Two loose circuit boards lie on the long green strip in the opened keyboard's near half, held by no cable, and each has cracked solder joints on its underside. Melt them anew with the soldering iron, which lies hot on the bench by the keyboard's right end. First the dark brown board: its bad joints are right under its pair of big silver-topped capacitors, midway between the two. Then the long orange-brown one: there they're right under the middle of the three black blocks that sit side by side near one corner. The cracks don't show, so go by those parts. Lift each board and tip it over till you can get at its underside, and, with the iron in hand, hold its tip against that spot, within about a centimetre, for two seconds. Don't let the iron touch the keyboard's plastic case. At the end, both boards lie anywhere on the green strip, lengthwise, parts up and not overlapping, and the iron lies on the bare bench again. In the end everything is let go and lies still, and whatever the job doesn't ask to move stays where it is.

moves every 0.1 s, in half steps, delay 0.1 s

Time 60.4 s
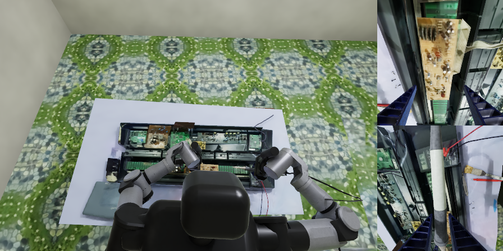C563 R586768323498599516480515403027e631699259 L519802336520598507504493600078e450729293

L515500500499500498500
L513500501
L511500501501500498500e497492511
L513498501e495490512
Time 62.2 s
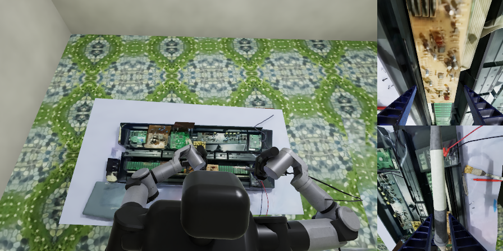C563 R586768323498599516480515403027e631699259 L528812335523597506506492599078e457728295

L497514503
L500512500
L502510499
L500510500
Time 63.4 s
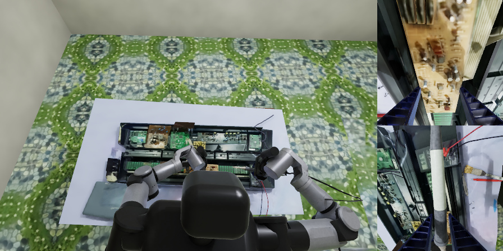C563 R586768323498599516480515403027e631699259 L528816336522597506507492599062e458726297

hold
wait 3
L498470501499500498490
L501440502499502496490
L506440505
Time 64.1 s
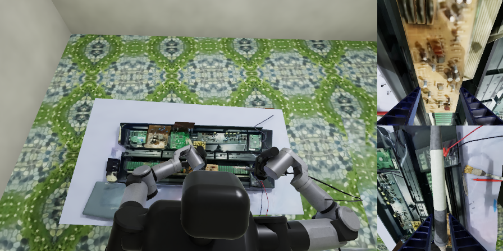C563 R586768323498599516480515403027e631699259 L527813335523597506507493599062e455726297

L507444504501504481490
L504442505498504465490
L496442509499504461490
L502442508499506461490
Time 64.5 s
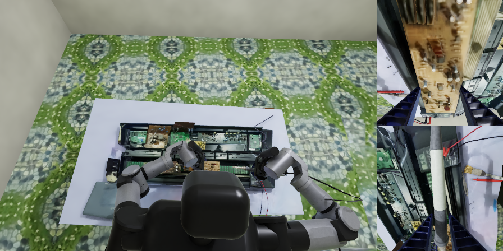C563 R586768323498599516480515403027e631699259 L527801336538592504509492599062e446725297

L502444506497506461490
L500446508497504461490
L498448509500500463490
L496450509500498463490
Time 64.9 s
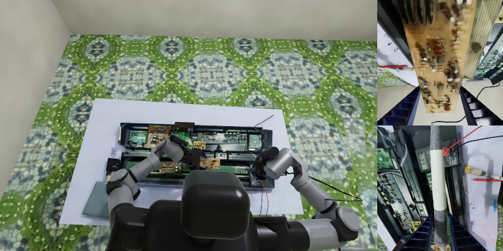C563 R586768323498599516480515403027e631699259 L528789337563578500511490599062e435726292

L498454507499498461490
L496458509497496461490
L496464509498492463490
L500464506498490463490
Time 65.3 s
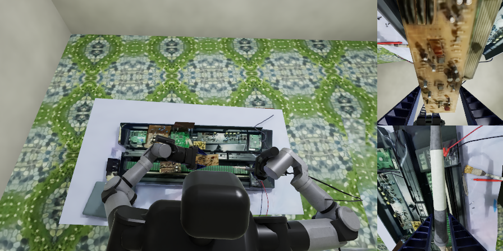C563 R586768323498599516480515403027e631699259 L528780338582558501508488599062e431729286

L499470504497488461490
L497472505497486461490
R479510500 L497478503496484464490
R456520500 L497480503496484466490
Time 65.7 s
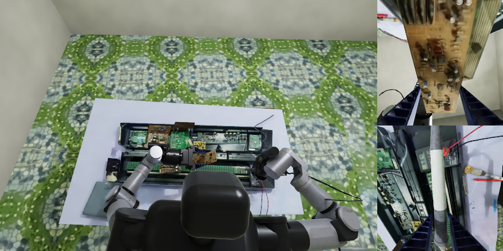C563 R586768323499599516480515403027e630700260 L528773339594533507496488599062e433735277

R439524497 L496482501496482466490
R439524497 L496482501496482466490
R445522497 L496486501497484468490
R453518497 L497488503499486473490
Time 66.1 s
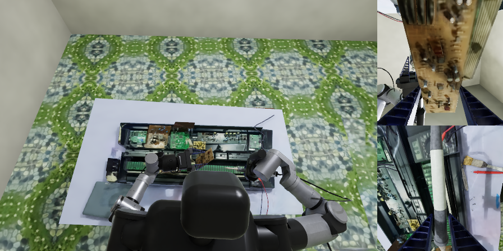C563 R576773323499599516479515403027e626706264 L527769339598509518483492598062e439740270

R462514498 L497490503498488478490
R477508498 L499494502498492486490
R481506499 L499496502497494490490
R482506501e496496516 L499492502499494490490
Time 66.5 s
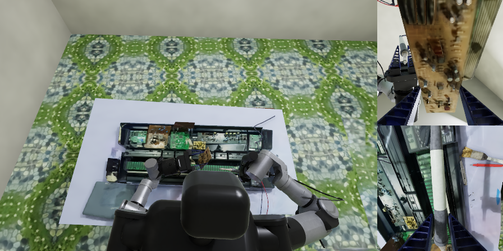C563 R570776322499599516480515403027e623710267 L527767339597497525475496597062e444742267

R479506500e496494516 L501494502499494488490
R485504500 L501496502499496490490e497498503
R485506500 L499496502498496492490e491498505
R487506499 L500500500499496496490
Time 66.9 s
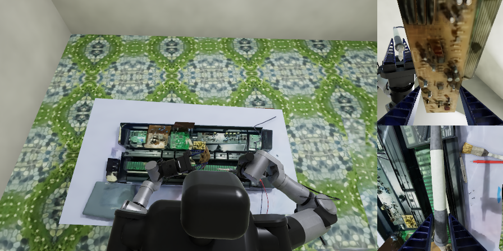C563 R567777322499599516480515403027e622710269 L527766339595490528472499596062e445742266

R487504499 L500496500500496494490
R487504499 L500496500500496492490
R489504499e501492510 L499496502500498494490
R494502500e502490508 L501496502e495498504
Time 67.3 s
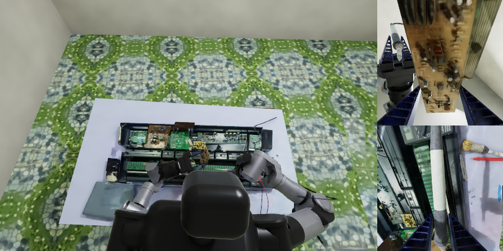C563 R564778322498599516480515403027e621711270 L527766339594486530470500595062e446742266

L501496504e490498503
hold
hold
hold
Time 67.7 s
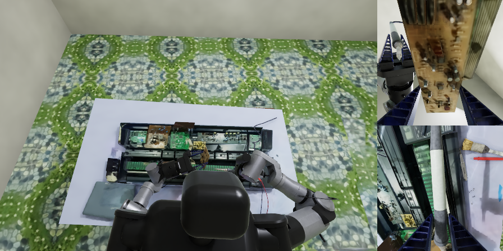C563 R564778323499599516480516403027e621710271 L527766339594485530470500595062e445742267

hold
hold
hold
hold
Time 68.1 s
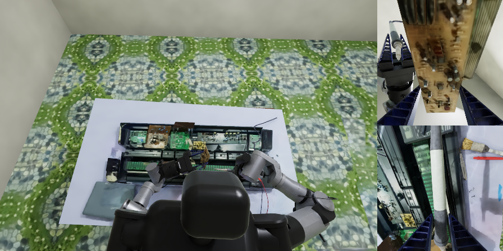C563 R564778323498599516480515403027e621710271 L527765339594485530470500595062e445742267

hold
R489524513
R479548529
R476556534
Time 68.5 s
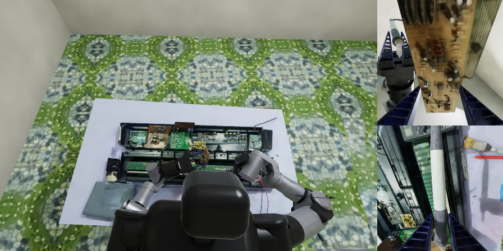C563 R562781324498599516480515403027e619712272 L527765339594485530470500595062e445742267

R480550531
R485534521
R487528518
R487526518
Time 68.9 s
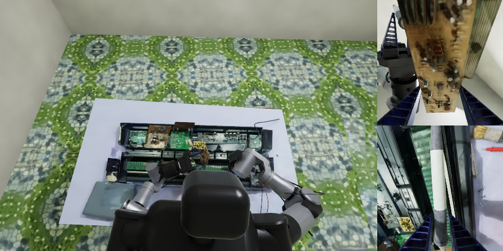C563 R558790330498599516480515403027e613717275 L527765339594485530470500595062e445742267

R487524514
R491518511
R493512510
R492508507
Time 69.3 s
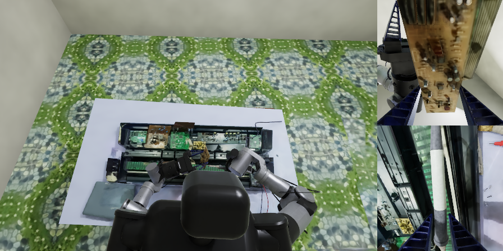C563 R556794332498599516480515403027e610720277 L527765339594485530470500595062e445742267

R490504503
R487502499
R487502499
R487502499
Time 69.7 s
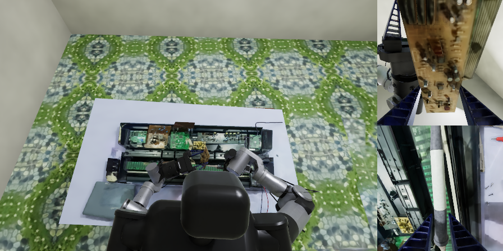C563 R553795332498599516480515403027e608721278 L527765339594485530470500595062e445742267

R492502500
R494500500
R496500501
hold
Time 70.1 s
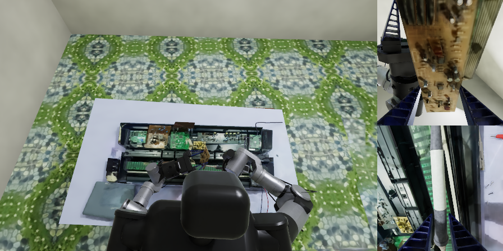C563 R552795332499599516480515403027e607721278 L527766339594485530469500595062e445742267

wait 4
R498500501
R498500499
R498500499
hold
hold
R498498499
hold
hold
hold
R498500501
hold
hold
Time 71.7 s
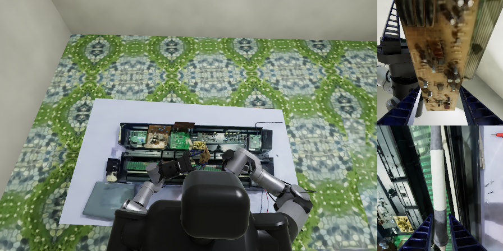C563 R552795332499599516480515403027e607721278 L527766339594485530469500595062e445742267

R500500500
hold
R498500501
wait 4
R529500506500498500490 L500504500500504508490
R558502514499496498490 L500510500501508516490
R580502518499498496490 L498512501502510522490
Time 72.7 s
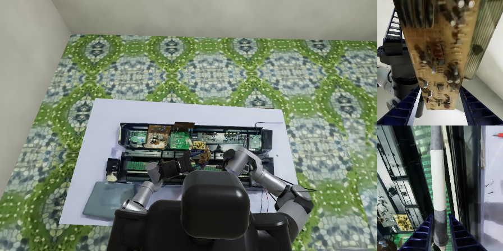C563 R554795333498599516482515403027e608720278 L527766339595489529471500596062e444742267

R550502508 L500506500502506514490
R551492498499488496490 L500506500502508514490
R561484489499474496490 L501514498500512523490
R559484495498480494490 L499510502502510520490
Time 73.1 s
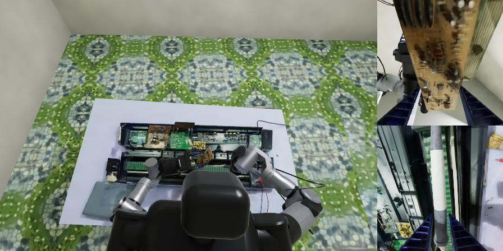C563 R565794334498599515490515402027e614716276 L527768339597501522478496597062e439740269

R554484491496478495490e525478485 L500508500504512520490
R564480490496472495490e529472479 L500514500503514524490
R560484493498482494490 L499508502504510520490
R555490490499482496490 L500510500504510520490
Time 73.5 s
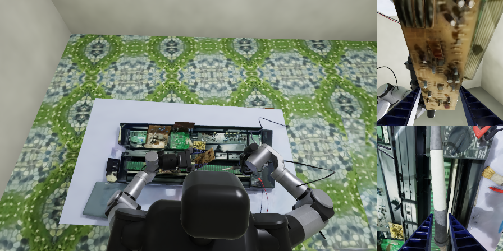C563 R577790332499599513509513401027e621709273 L527770339598515514487492599062e434736275

R565490486496474495490 L498516499501510525490
R564490490498480494490 L499510502502508520490
R562494490498482494490 L500512500504510520490
R570496484496476495490 L499518498502510522490
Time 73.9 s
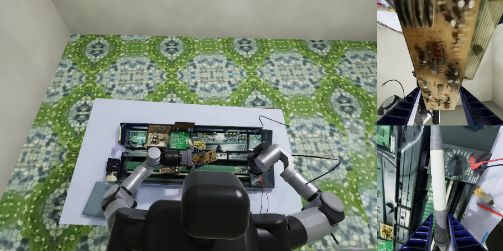C563 R588788330500599512526512404027e626703270 L528773339595530508495490599062e431732279

R569496486496480495490 L499514502502508520490
R569500486498482494490 L498518501502506520490
R570502484496478495490 L498522501503506524490
R576504482496478495490 L498520499503506524490
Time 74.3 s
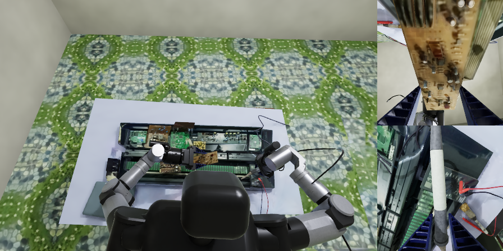C563 R600788328501599510542509410027e629698266 L528777339590544503502490599062e429728285

R575504485498480494490e510488478 L500520500502506522490
R578506482496480495490e508490479 L498524501502504522490
R578506482496478495490 L498526501502504522490
R551504489499490496490 L498514499502504514490
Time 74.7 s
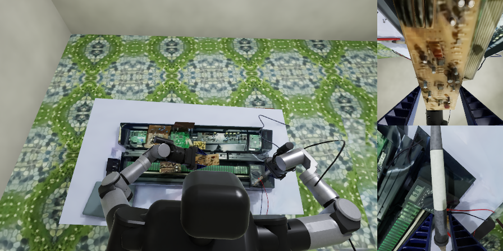C563 R615789325502600509558506419027e631694263 L528782338581558500507490599062e429724290

R549504488499490496490 L498516501502502514490
R562504484497480497490 L496528501502500520490
R582504481496480493490 L498530499500500523490
R549502488499490496490 L498516501502500514490
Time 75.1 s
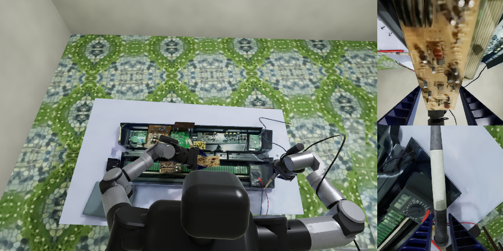C563 R626790322503600508568504427027e632692261 L528786338573568500509491599062e430722294

R548508486499488496490 L498518501502500514490
R561514482497478497490 L496530499502498520490
R574516476496480493490 L499532498502500522490
R563532473496482495490 L503532495502500522490
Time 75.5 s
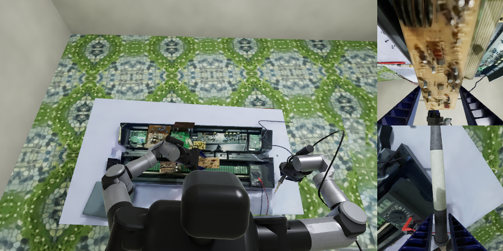C563 R637792320505600508578501437027e633692260 L528792338564577501509491599062e432720297

R552548470496480495490 L499536498502498522490
R549554467496482495490 L499538496502498522490
R535560469497486497490 L497538497501496525490
R520566469497490497490 L499536496501496525490
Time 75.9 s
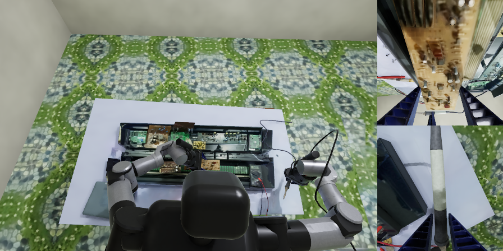C563 R646801315507599508586498449027e632696259 L528799337551586503509492599062e438719300

R510570470497488497490 L499536498502498522490
R510542478497494497490 L498524501502498514490
R508540479498496499490 L496524501501498512490
R510544483499494498490e483536499 L494528502500498515490
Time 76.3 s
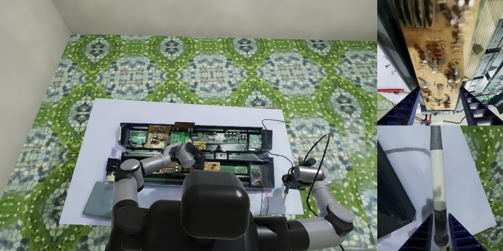C563 R648812311507599507590496456027e629703259 L528805336539592504508492599062e445719302

R504546478498494499490 L497528497500498515490
R506536484 L496524501501498512490
R509524487 L496518501500498508490
R505520488499498498490 L497516503
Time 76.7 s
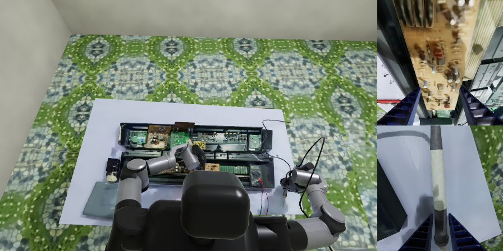C563 R648821308507599507591496459027e626709259 L528810335531595505508492599062e450720302

R505516490 L495518504
R503516489 L496518501501500502490
R507514488 L496516501
R505512490 L497512503
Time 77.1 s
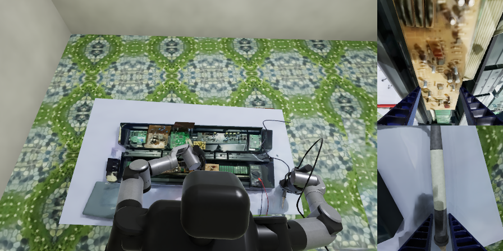C563 R648824307508599507591496460027e625711260 L528813336529595505507493599062e452721302

R504510493 L496510501
R505506494 L496508499
R505506494 L498508501
R505508496 L496510501
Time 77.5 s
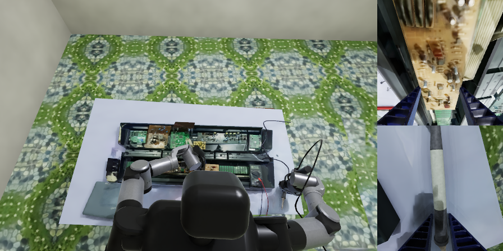C563 R648826306508599507591496460027e624712260 L528814336529596505508492599062e453721301

R503506497 L498510501
R505502496498500499521 L498506501501498502514
R505500496498500499521 L498502501501498502514
R503500497500500500518 L498502501501500502512
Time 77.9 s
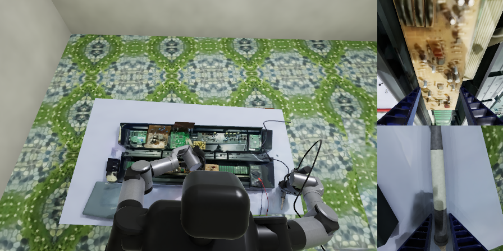C563 R648827306508599507591495460036e623713261 L528816336529596505507492599068e454722301

R503500497 L496500501
R505500494 L496500501
R503498497 L496500501
hold
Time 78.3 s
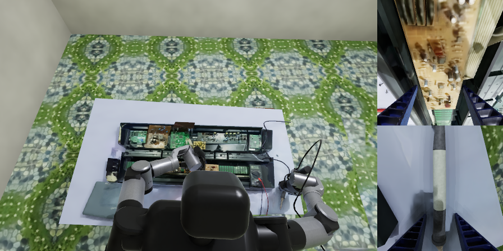C563 R648827306508599507592495460046e623713261 L528816336528596505507492599074e454722301

hold
hold
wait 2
R495456497 L487458498
R492410494 L474414495
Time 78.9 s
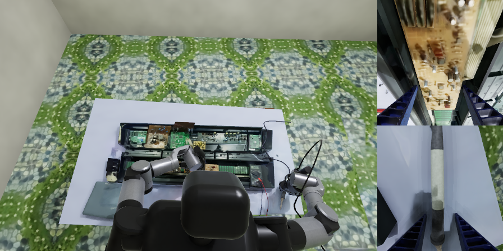C563 R649825306508599506591495459046e624711259 L527814335528596505507493600074e452721302

R491390496 L475390499
R484394494 L479390493
R489440497 L490434495
R494484500 L502478499
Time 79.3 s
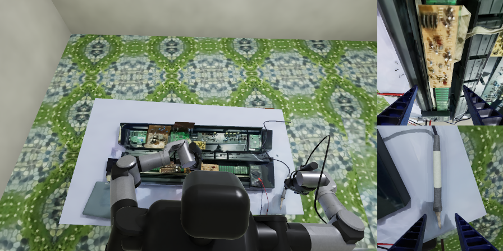C563 R648805305508599507591495459046e633696253 L521796335528596506507492599074e441715305

R495504497 L503500497
hold
hold
hold
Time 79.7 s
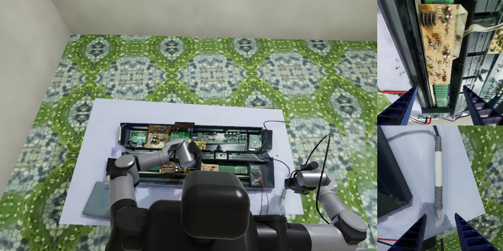C563 R647805305508599507591495460046e633695252 L521794335528596506507492599074e440714305

hold
hold
hold
hold
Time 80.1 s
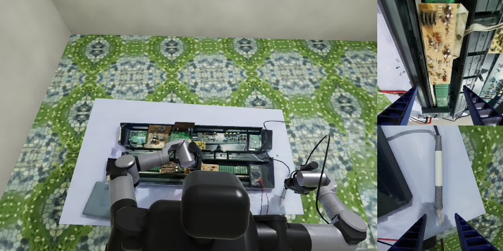C563 R647805305508599507591495460046e633695252 L521794335528596506507492599074e440714305

hold
hold
hold
hold
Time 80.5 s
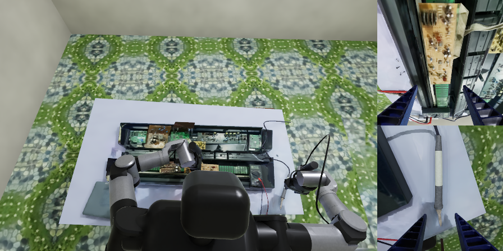C563 R647805305508599507591495460046e633695252 L521794335528596506507492599074e440714305

hold
hold
hold
hold
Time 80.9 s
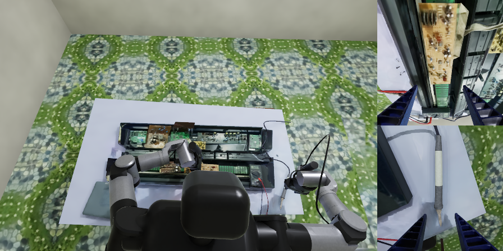C563 R647805305508599507591495460046e633695252 L521794335528596506507492599074e440714305

done
